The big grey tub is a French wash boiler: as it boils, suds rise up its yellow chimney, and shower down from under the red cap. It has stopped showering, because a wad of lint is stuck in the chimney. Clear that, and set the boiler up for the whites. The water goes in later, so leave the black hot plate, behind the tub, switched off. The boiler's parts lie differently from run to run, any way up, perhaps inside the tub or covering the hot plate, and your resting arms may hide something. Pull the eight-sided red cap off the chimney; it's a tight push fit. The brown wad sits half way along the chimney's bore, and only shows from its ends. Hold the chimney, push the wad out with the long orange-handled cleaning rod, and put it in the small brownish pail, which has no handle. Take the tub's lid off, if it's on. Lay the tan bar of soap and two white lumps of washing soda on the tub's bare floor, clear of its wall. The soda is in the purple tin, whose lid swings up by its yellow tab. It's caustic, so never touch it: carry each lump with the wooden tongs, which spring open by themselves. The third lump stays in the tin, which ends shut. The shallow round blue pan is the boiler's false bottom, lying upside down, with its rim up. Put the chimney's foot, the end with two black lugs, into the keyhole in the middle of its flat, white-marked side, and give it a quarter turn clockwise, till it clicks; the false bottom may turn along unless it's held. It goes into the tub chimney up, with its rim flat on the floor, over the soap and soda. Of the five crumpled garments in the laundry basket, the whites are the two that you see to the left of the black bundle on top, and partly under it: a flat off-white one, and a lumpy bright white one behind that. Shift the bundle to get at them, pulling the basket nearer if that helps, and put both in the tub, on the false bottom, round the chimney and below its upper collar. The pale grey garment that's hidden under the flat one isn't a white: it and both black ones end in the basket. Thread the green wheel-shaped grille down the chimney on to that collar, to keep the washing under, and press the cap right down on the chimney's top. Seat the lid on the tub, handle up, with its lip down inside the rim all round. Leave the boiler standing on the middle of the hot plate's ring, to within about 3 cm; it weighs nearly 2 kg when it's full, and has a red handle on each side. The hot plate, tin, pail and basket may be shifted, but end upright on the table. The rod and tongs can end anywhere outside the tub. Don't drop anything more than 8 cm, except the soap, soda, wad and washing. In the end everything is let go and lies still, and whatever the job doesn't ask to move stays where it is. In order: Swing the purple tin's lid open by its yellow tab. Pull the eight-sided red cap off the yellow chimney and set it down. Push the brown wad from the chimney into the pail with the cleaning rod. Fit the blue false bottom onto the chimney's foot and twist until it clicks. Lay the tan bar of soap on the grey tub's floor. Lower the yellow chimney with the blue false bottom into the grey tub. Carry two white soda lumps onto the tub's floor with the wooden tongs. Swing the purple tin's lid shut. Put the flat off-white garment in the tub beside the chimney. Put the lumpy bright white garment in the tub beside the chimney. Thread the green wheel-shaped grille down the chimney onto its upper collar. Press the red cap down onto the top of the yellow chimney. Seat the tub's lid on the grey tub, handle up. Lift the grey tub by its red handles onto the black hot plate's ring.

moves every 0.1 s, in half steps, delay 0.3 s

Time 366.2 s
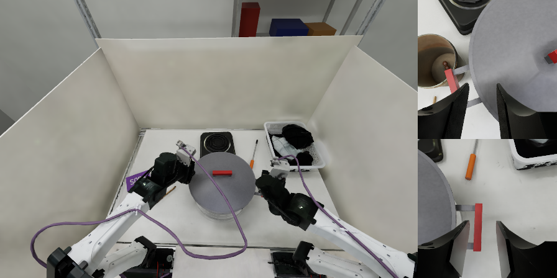C549 R557666336517548586598498481035 L475664350544551574586500449034

R494500502506504502500 L459498530510470497500
R494500502506504502500 L463496528510474497500
R494500502504502502500 L465496526508476500500
R494500500 L467498524508476500500
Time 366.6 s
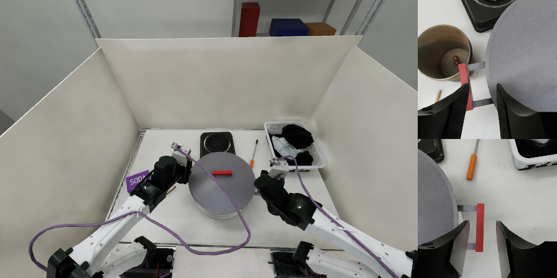C549 R556667336517547586598498481035 L469667352533550580592500462034

R494500500 L469498524508478500500
R494500500504502502500 L469502522508478500500
R494500500506502502500 L471500520506480500500
R494500500506502502500 L475494519506484500500
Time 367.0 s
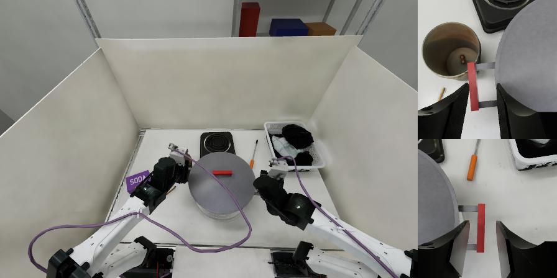C549 R555667336518547586598498481035 L466668353527548583595500469034

L481490519506488500500
L483490519506490502500
L485490517506490502500
L485490517506492502500
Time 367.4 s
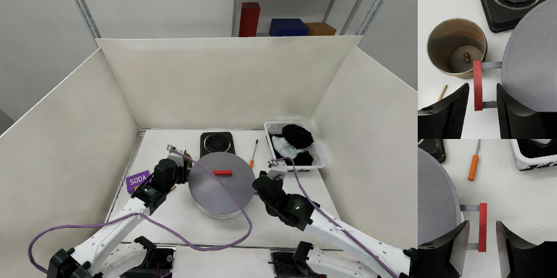C549 R555667336517546587598499481035 L465670353522548585597500475034

L487492515504492502500
L493496510
L498498506
L502500504
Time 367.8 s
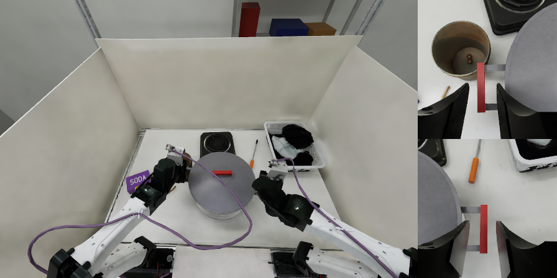C549 R555667337518545588598500480035 L464669354521547586597500477034

hold
L504498502
L504494500
L504494500
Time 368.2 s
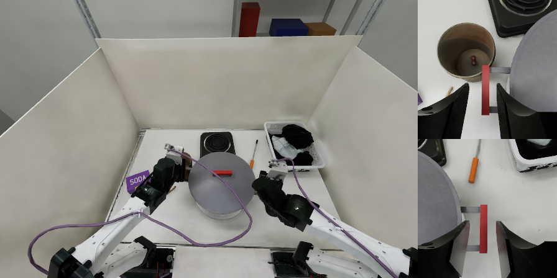C549 R555667337518545588598500480035 L462669355518546587598501480034

L504494500
L502494500
L502494502
L502494502
R498520500 L502512502
R498536500 L502528502
R496534500 L502530502502502498500
R494528502 L500546498
R490520507502502506500 L500556494
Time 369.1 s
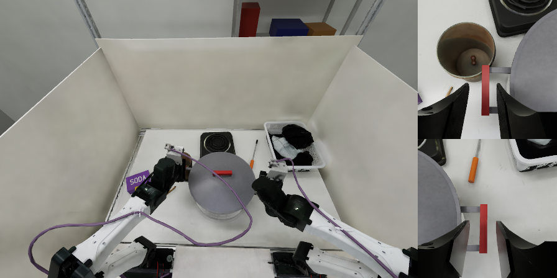C549 R555668336518545587598499480035 L462669356518546587598501480034

R492522506502502506500 L500554494
R492520506 L500550494
R494516506 L500544494
R494514506 L500544494
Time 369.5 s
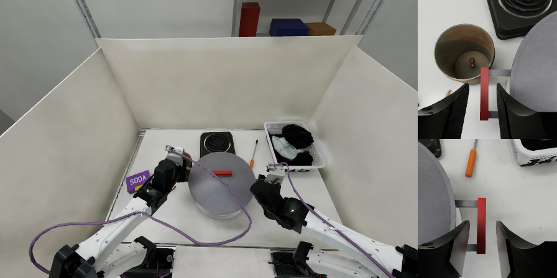C549 R555674336519546587598498480035 L463672356518544588598500480034

R494512504 L500542492
R494512504 L500544492494502502500
R494512504 L497544490494502502500
R494512504 L499542490494504502500
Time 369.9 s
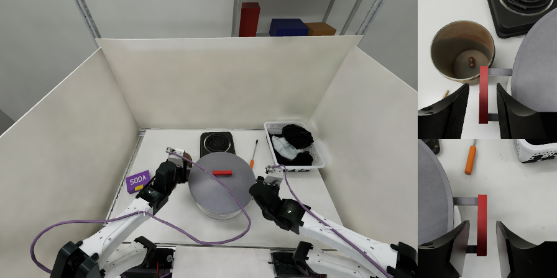C549 R555677336519546587598498480035 L463674357518543588598500480034

R494506504 L497540488494504502500
R494502504 L497534490494504502500
R496498504 L497530490
R496500504 L495530490494502502500
